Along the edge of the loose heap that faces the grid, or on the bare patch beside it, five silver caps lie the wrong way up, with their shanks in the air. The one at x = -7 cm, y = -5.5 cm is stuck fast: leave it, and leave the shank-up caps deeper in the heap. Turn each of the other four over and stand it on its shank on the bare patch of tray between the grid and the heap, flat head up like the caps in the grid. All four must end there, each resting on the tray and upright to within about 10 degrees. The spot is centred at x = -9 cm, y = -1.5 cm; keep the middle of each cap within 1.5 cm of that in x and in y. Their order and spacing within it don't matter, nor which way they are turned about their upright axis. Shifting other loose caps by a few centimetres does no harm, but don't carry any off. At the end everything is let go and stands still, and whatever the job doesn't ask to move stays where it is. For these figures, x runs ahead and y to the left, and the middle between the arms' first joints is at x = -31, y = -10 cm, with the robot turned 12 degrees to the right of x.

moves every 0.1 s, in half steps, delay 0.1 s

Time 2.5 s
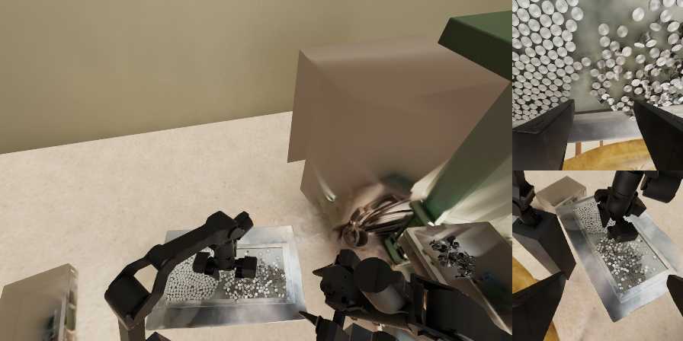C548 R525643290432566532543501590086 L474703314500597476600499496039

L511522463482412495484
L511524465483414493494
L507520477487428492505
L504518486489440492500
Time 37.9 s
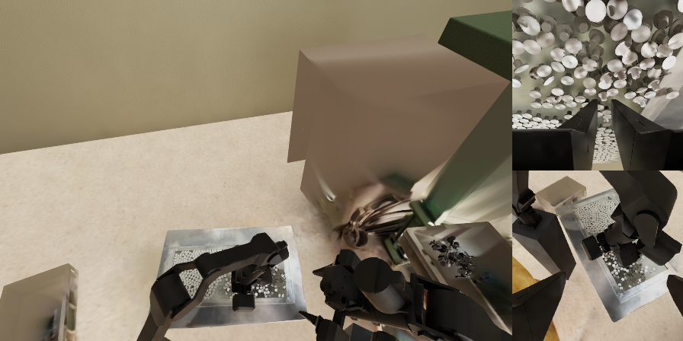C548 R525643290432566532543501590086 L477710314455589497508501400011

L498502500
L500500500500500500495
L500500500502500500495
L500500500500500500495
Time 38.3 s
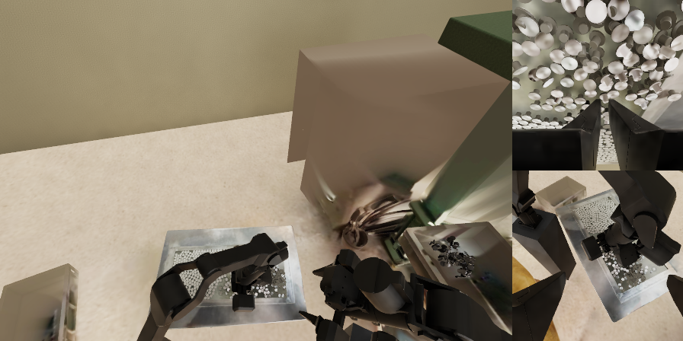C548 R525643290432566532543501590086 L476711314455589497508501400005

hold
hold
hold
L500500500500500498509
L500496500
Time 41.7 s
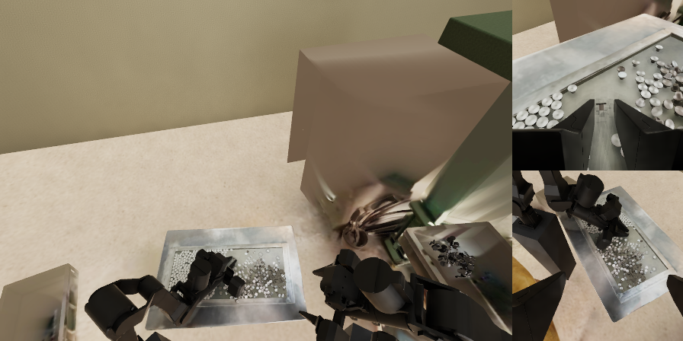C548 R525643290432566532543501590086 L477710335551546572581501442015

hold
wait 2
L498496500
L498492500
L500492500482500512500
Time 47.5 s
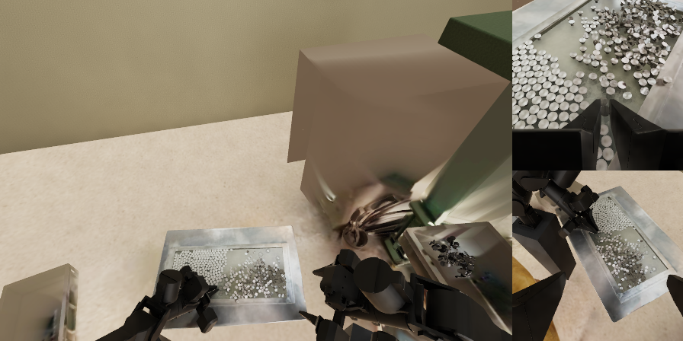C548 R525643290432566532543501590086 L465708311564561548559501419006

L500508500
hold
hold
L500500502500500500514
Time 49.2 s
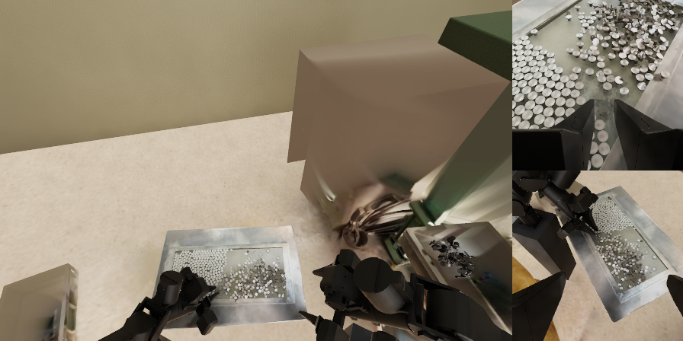C548 R525643290432566532543501590086 L465708309563562547559501419016

L506482499477498531500
L513484494464502551500
L521486491457506563500
L530492486453518574495
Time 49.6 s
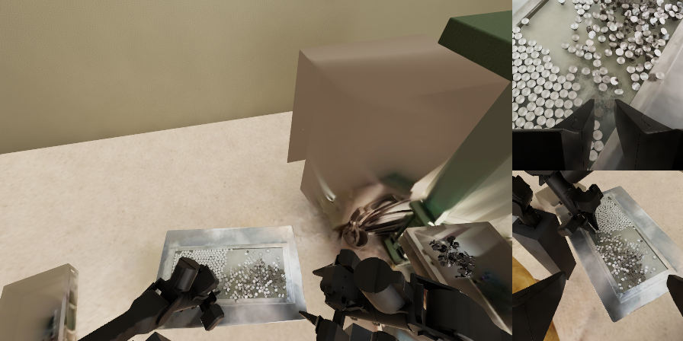C548 R525643290432566532543501590086 L467705309544584532558502418016

L533502482450528580495
L529512482456534581495
L528514488465536578495
L517514492475532565495
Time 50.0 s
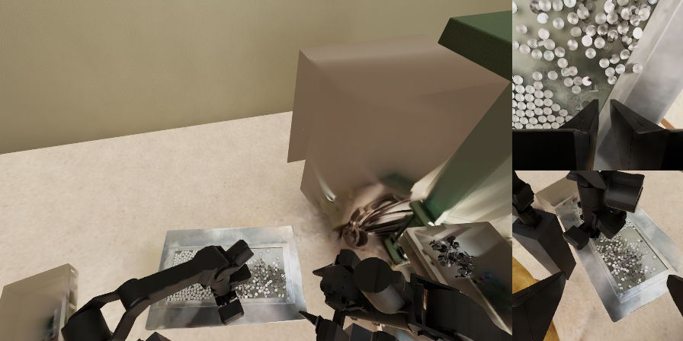C548 R525643290432566532543501590086 L473706305494600499540501408005

L509512495482526554500
L502508498492514529500
L502502500499504510500
hold
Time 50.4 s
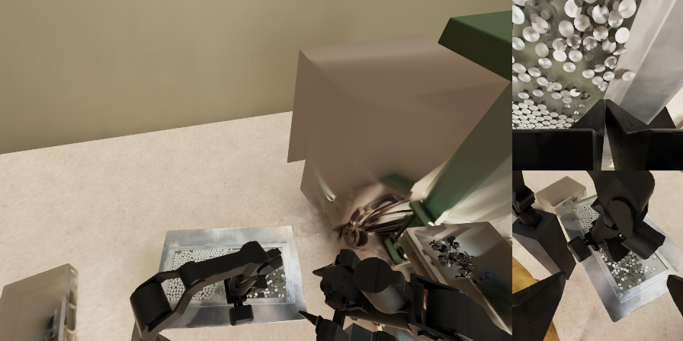C548 R525643290432566532543501590086 L474708305463592492524501403000

hold
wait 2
L504506501
L504512501
L502512500
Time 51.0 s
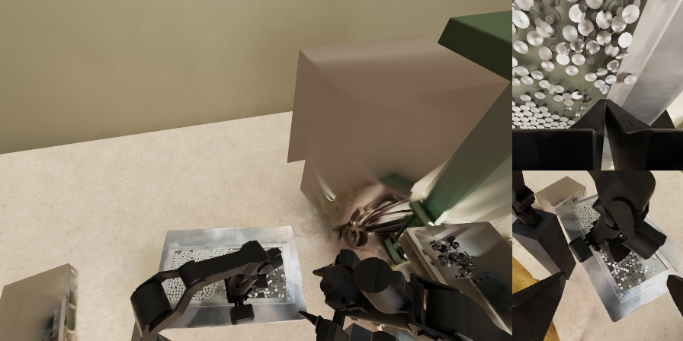C548 R525643290432566532543501590086 L475708305463593492525502403000

L500510498
L500506500
L498504500
L498502502
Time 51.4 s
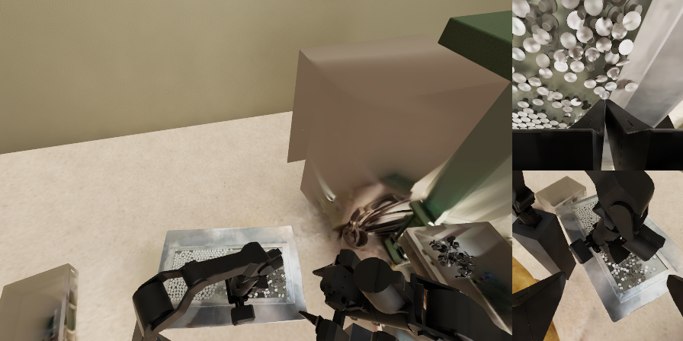C548 R525643290432566532543501590086 L475710305463593492525502403000

L497504504
L497504506
L497502506
L497502506
L497502508
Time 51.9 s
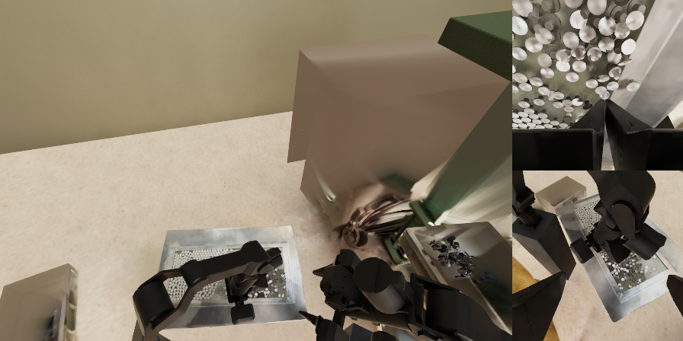C548 R525643290432566532543501590086 L475710305464593491525501403000

L495504507
L497504508
L497502506
L497502504
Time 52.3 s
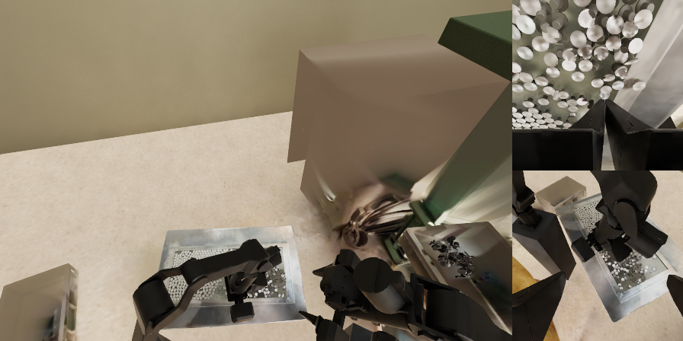C548 R525643290432566532543501590086 L474710306464593491525501403000

L498496502
L500490500
L500484500500506500500
L500478500500510500500
L500482500500514500500
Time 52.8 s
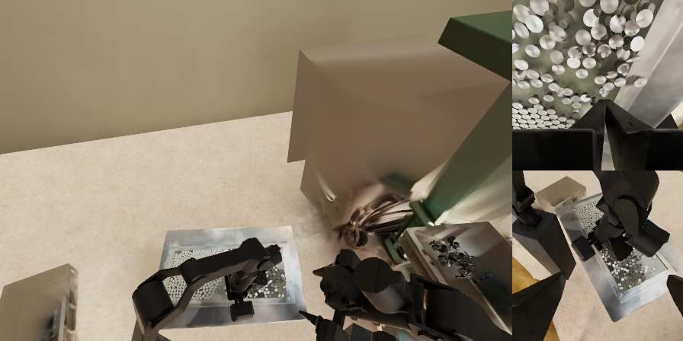C548 R525643290432566532543501590086 L475708307463593492523501403000

L500488500500516500500
L500500502500518500509
L500510502500520500509
L500514502500516500506
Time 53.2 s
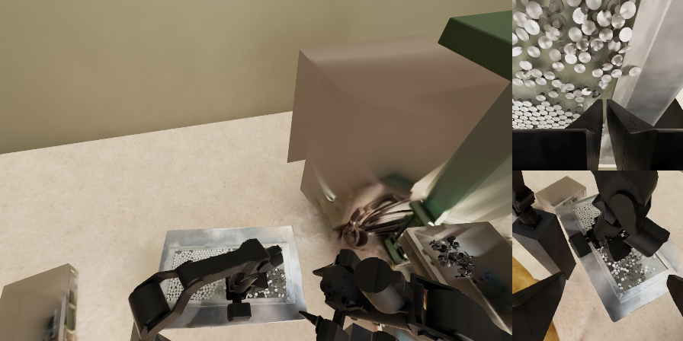C548 R525643290432566532543501590086 L474707307463593496512501401006

L500514500500514500500
L500508502502506500500
hold
hold
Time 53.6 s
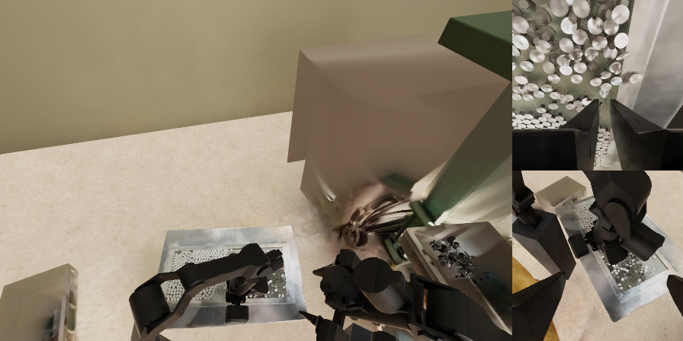C548 R525643290432566532543501590086 L475709307463593500504501400009

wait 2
L498502502500504500500
L496506501500506500500
L498508502
L500508500
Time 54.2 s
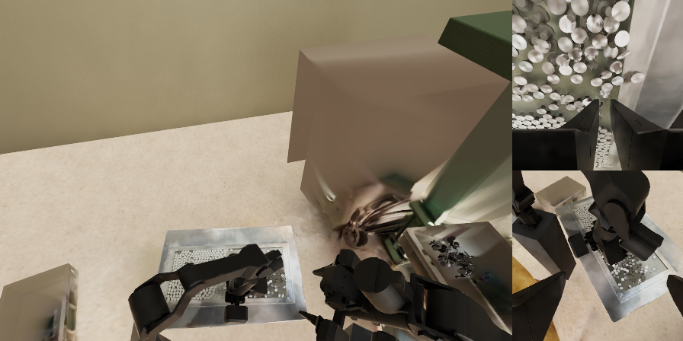C548 R525643290432566532543501590086 L474710307463593501502501400009

L500508500
L500506498
L500504498
hold
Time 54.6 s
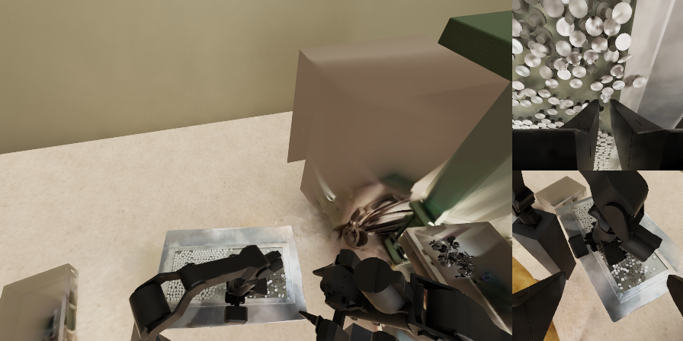C548 R525643290432566532543501590086 L474711307463593501502502400009

L498502500498502500495
L500500500498502500495
hold
hold
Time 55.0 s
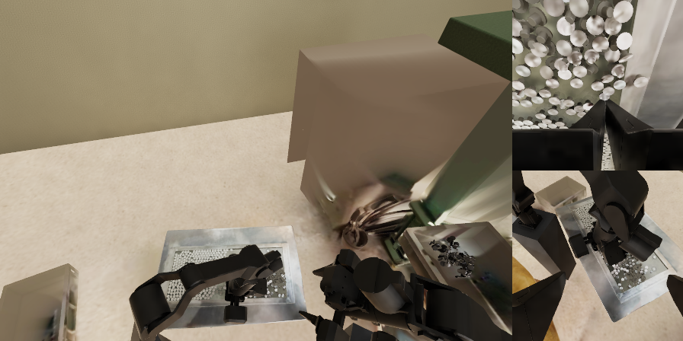C548 R525643290432566532543501590086 L474711308463593501501501400000

hold
hold
L500498500
L500492500
L500486500
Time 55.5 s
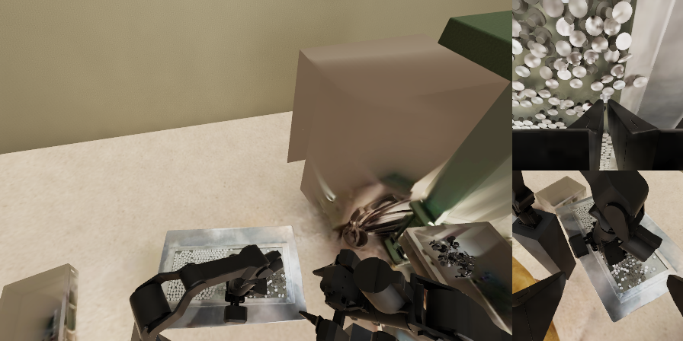C548 R525643290432566532543501590086 L474711307462593500501501400002

L500482500
L502488500
L500494500
hold
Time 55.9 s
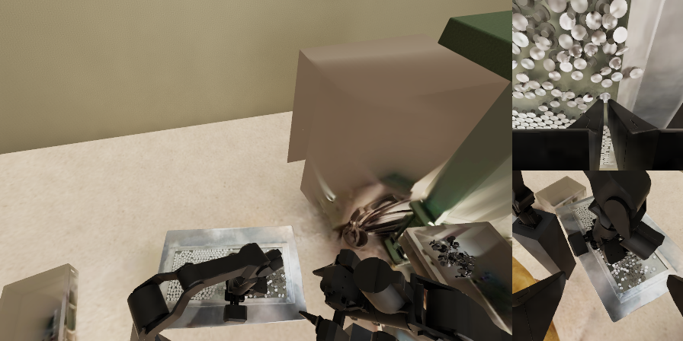C548 R525643290432566532543501590086 L474708307462593500501501400002

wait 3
L502498502502484486500
L501494504502470470500
L502492516509452453500
L502490527514444445500
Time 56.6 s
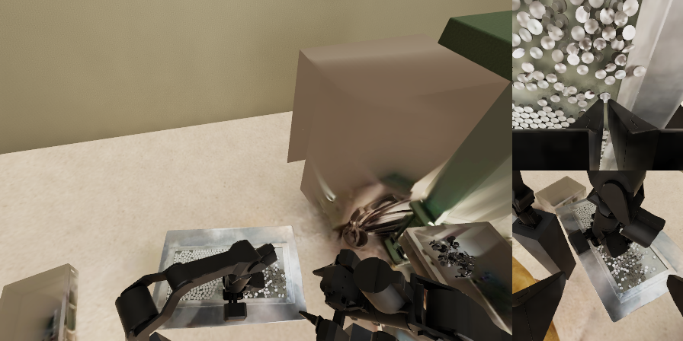C548 R525643290432566532543501590086 L474707308475597497515501401002

L503490547523436439500
L506490559532432434500
L506494572542434435500
L505496576549438438500
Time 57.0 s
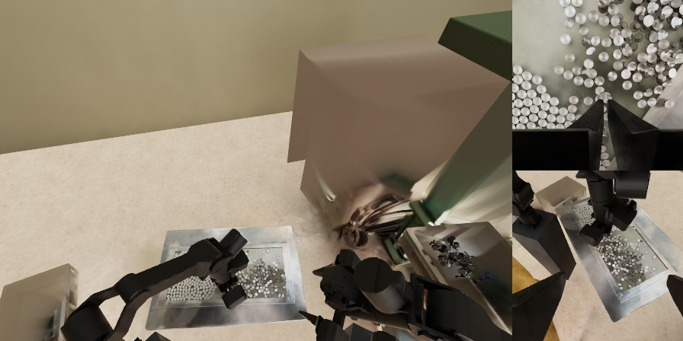C548 R525643290432566532543501590086 L474706317516598514558502418002

L508498574554452445500
L507500568558462450500
L505500553555482457500
L503502539550494463500
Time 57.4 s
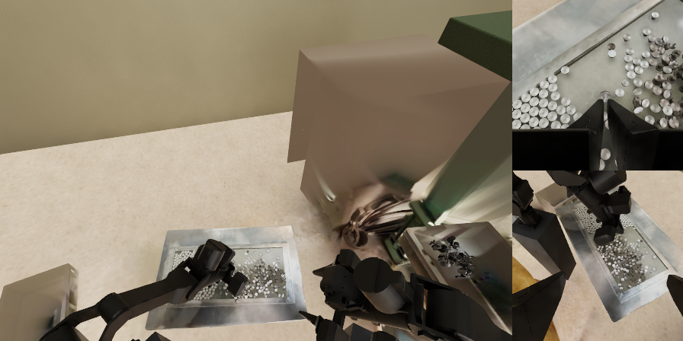C548 R525643290432566532543501590086 L476707331539573556581501441002

L501504522540500471500
L501504510534500477500
L500512502518500488500
L500516502507500497500
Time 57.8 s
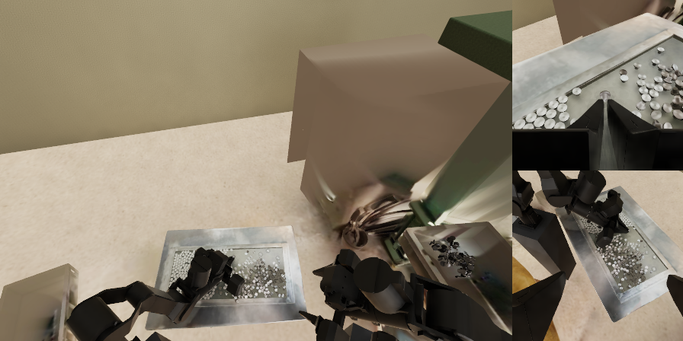C548 R525643290432566532543501590086 L476708336550547573582501443002

L500514502
L500508500
L500504500500500500513
L500502500500500500513
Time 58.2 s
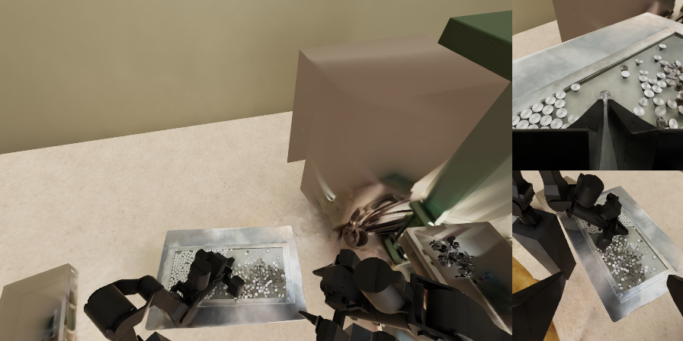C548 R525643290432566532543501590086 L476710336550546573582501443002

L500502500500500500507
hold
hold
hold
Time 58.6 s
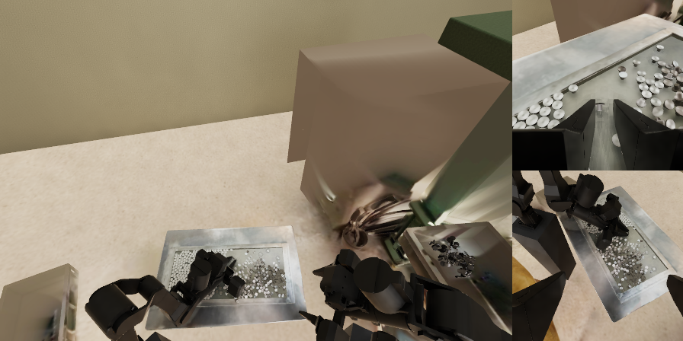C548 R525643290432566532543501590086 L477710335551546573581501442015

hold
L498496500
L498492500
L500492500482500512500
L502492500466500523500
L502494500444500537500
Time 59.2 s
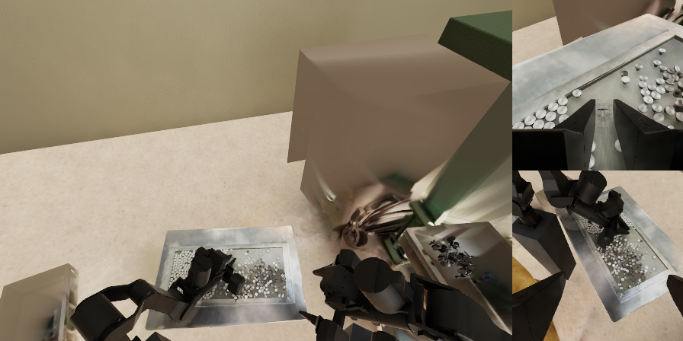C548 R525643290432566532543501590086 L476709336548554569582501442015

L503488505435500543500
L505490505426500550500
L505498505424500554500
L505500505426500552500
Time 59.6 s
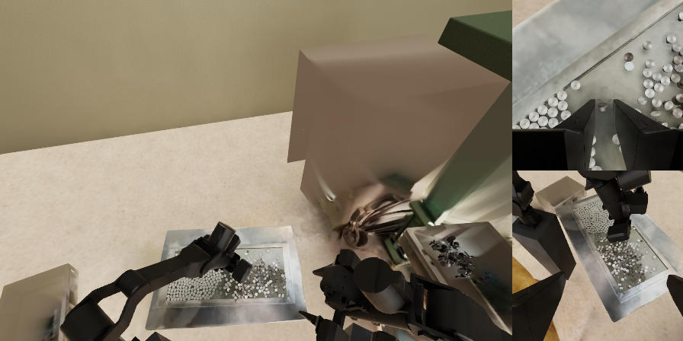C548 R525643290432566532543501590086 L477708336528587540582501442015

L504504503428500550500
L503504505442500540500
L502504502453500532500
L502504500475500517500
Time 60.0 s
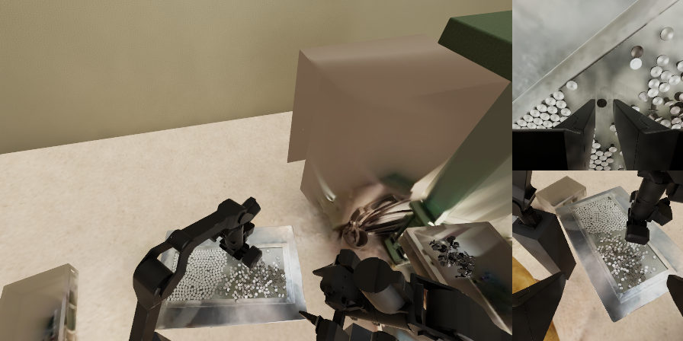C548 R525643290432566532543501590086 L477709337492599489581500442015

L502502500493500505500
L504500503
hold
hold
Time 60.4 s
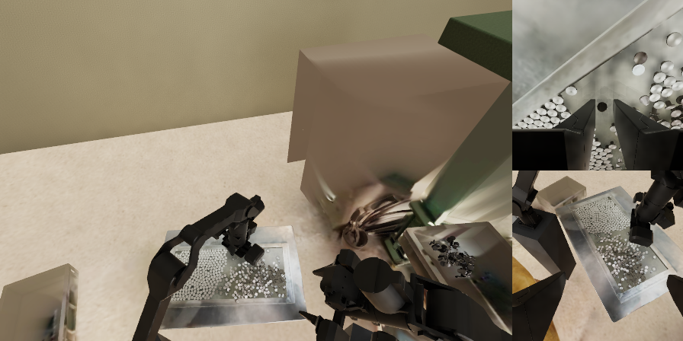C548 R525643290432566532543501590086 L477709337487598483581500442015

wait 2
L500502502500496500500
L499504504500492500500
L499506504500494500500
L500508500
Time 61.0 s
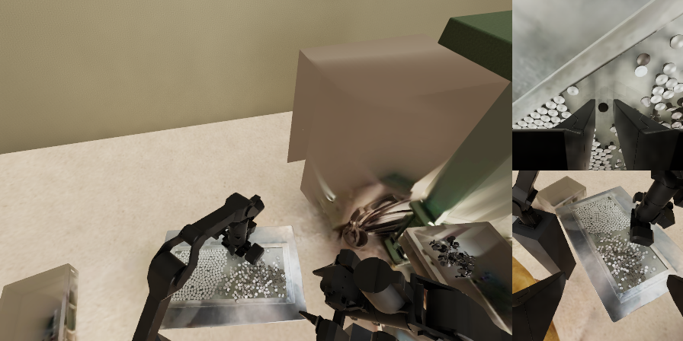C548 R525643290432566532543501590086 L477710338487598482583501444015

L500508500
L500506500
L500504500
hold
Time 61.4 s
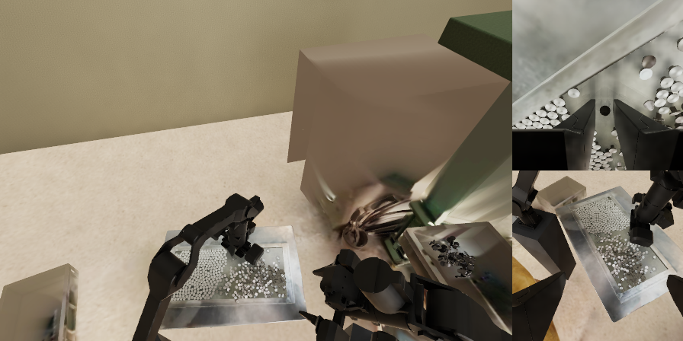C548 R525643290432566532543501590086 L477711338487598482583501445015

L502502500500500500495
L500500500500500500495
L500500500500500498495
L500500500500500498495
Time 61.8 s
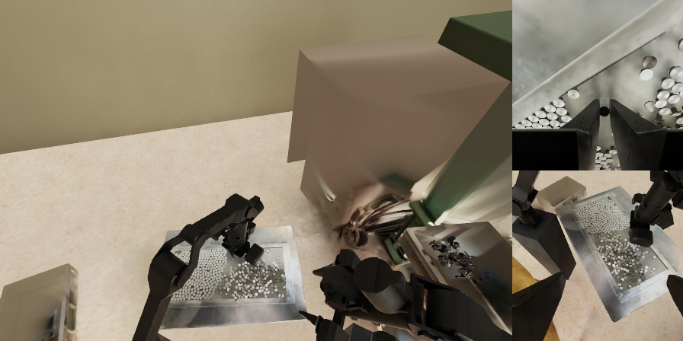C548 R525643290432566532543501590086 L477711337487597482583501445007

L502500500500500500495
L500500500500500500495
L500500500500500500495
L500500500500500500509
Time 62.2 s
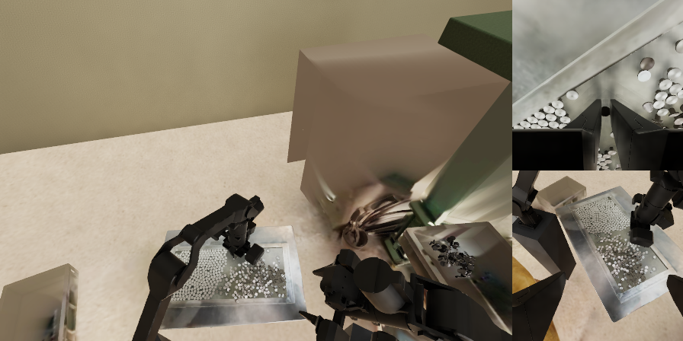C548 R525643290432566532543501590086 L477711338488598482583501445005

L500494500
L500490500
L497484495516496490500
L497478490531494480500
L489476464551490469500
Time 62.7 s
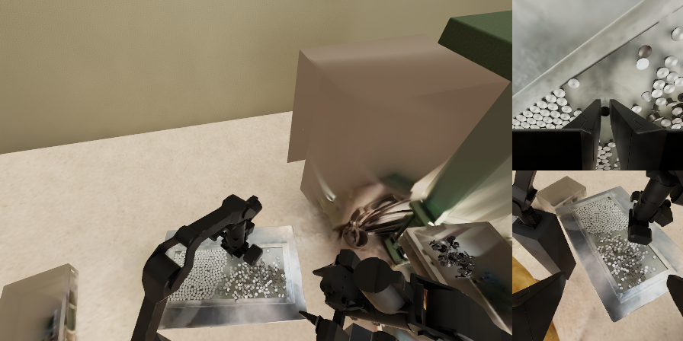C548 R525643290432566532543501590086 L477709337489598484583501445006

L477476436559488466500
L468484411568488461500
L464490398574488460500
L465504404572492462500
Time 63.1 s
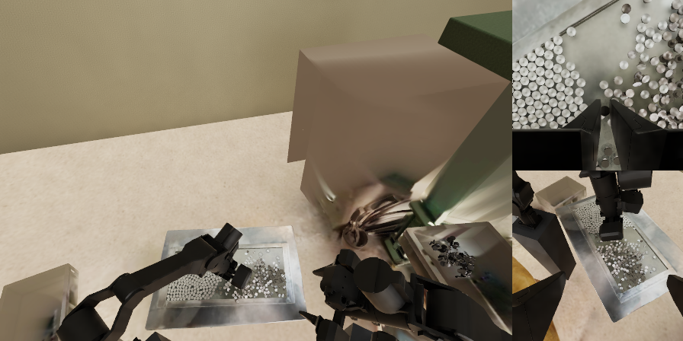C548 R525643290432566532543501590086 L472704322515594530588501453006

L469512419570494465500
L481516451556498474500
L489516476546500478500
L497506493524500487500
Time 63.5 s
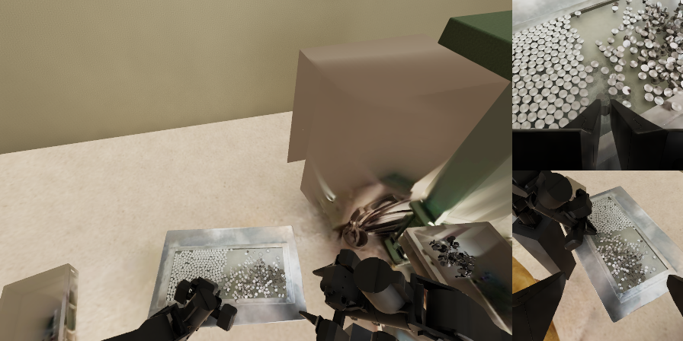C548 R525643290432566532543501590086 L466707308531567567590502456006

L498502498508500497500
hold
hold
hold
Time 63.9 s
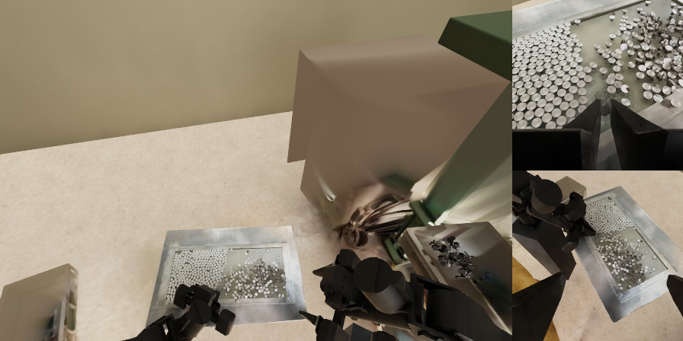C548 R525643290432566532543501590086 L466708308534561572590502456006

hold
L500506498
L500510498
L500510498
L500508500
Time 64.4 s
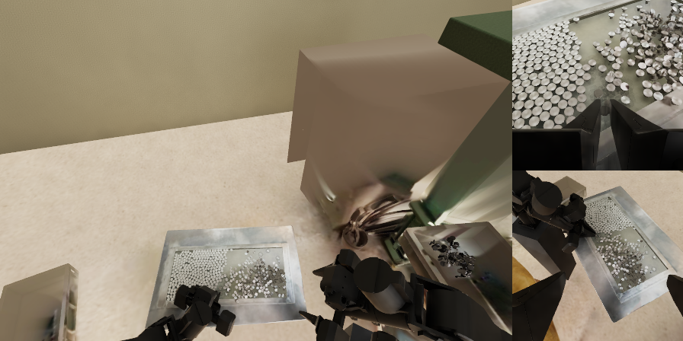C548 R525643290432566532543501590086 L466709308534561572589503455006

L500506500
L498504498
L500500500500500500514
L500500500500500500506
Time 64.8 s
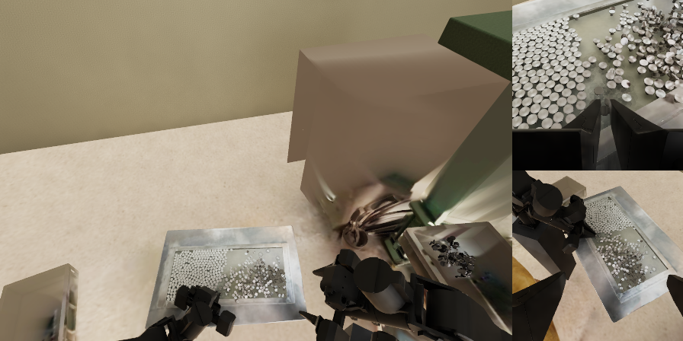C548 R525643290432566532543501590086 L466710308534561572590503456010

hold
hold
hold
hold
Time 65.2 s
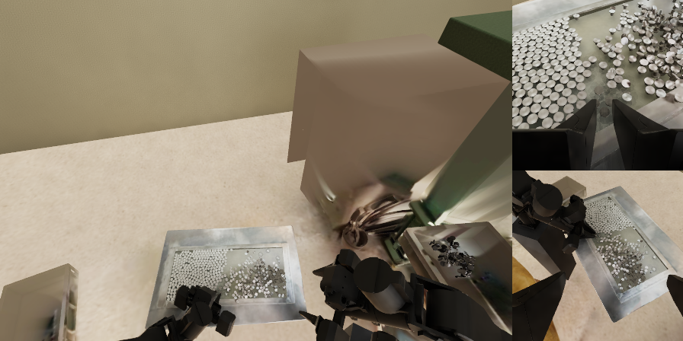C548 R525643290432566532543501590086 L466710308534561572590503456013

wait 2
L500492500
L500486500
L502480502485500506500
L502476502470500512500
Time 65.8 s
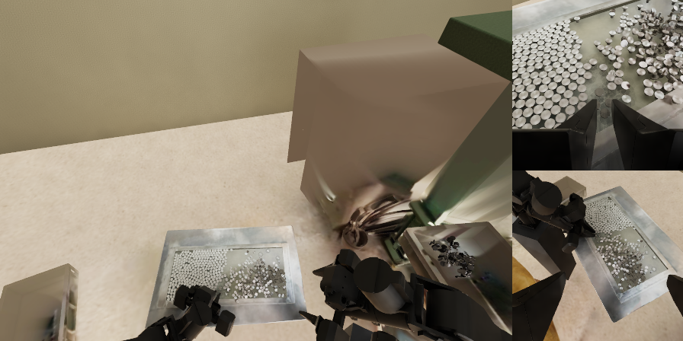C548 R525643290432566532543501590086 L466708308533562571590503456012

L501472508455500520500
L502472512446500527500
L503480519437498529540
L503490519433500531540
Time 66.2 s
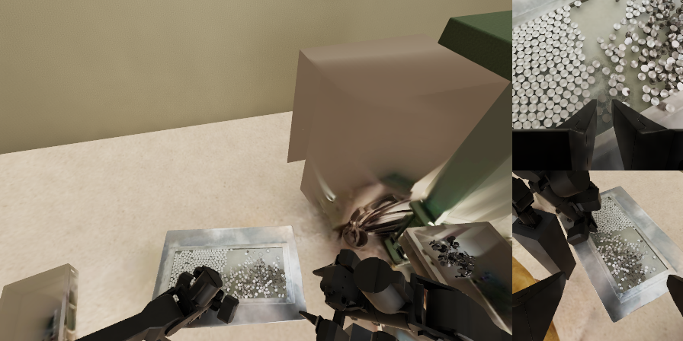C548 R525643290432566532543501590086 L466703310521586547590502456019

L501496518433498529540
L502500516437498529537
L503502510450498523524
L503500507459500518505
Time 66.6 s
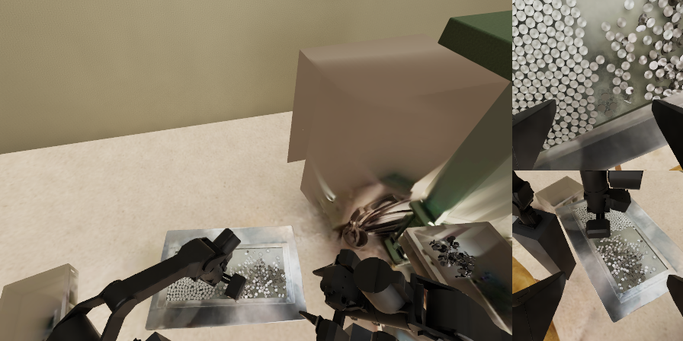C548 R525643290432566532543501590086 L467702313502600505591501458084

L502500502479500509500
L500498500493500503500
hold
hold
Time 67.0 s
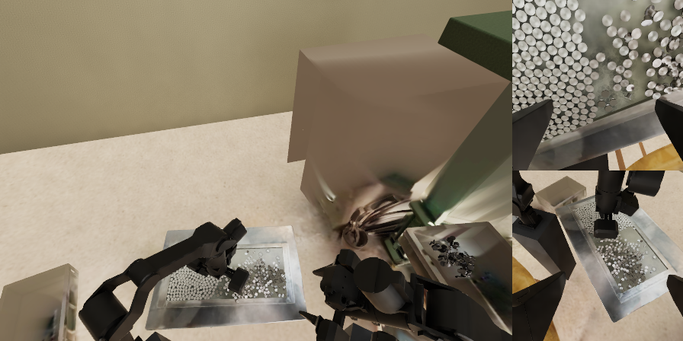C548 R525643290432566532543501590086 L467702314495600492590501457086

hold
hold
hold
hold
